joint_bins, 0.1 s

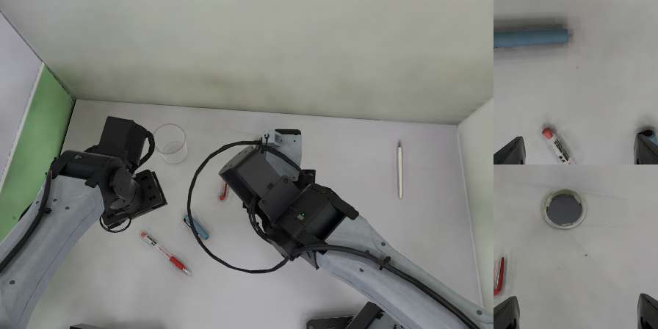R joints 42 74 57 -47 26 40, 272 -86 159, 59 -7 -81, -9 -100 2, 69. L joints -14 86 57 -56 -3 -35, 262 174 82, 11 2 -99, 36 -93 2, 63. Camera 63 -19 765, 37 -2 -93, -7 -100 0

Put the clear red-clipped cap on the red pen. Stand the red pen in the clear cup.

133 134 127 133 132 136 156 130 131 130 123 132 123 147
